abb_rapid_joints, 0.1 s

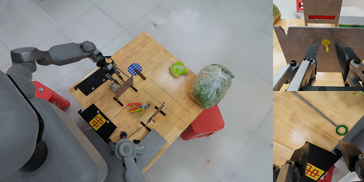R joints -59 47 -26 128 124 27 72, 181 -34 93, 8 29 -95, -79 -57 -24, 52. L joints 37 -36 17 -65 -47 -28 75, 404 205 166, 7 -95 -29, -100 -8 0, 29. Camera 171 -177 1111, 26 28 -93, 73 -68 0
T_ROB_R: MoveAbsJ [-59.2,47.1,-25.7,128.4,123.9,26.8,72.0], vmax, fine, tool0;
T_ROB_R: g_MoveTo 52.1;
T_ROB_L: MoveAbsJ [37.1,-36.4,17.3,-65.2,-47.0,-27.6,74.7], vmax, fine, tool0;
T_ROB_L: g_MoveTo 28.9;

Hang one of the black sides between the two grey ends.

T_ROB_R: g_MoveTo 51.6;
T_ROB_L: MoveAbsJ [36.9,-34.3,16.4,-63.2,-49.8,-28.6,79.0], vmax, fine, tool0;
T_ROB_L: g_MoveTo 30.3;
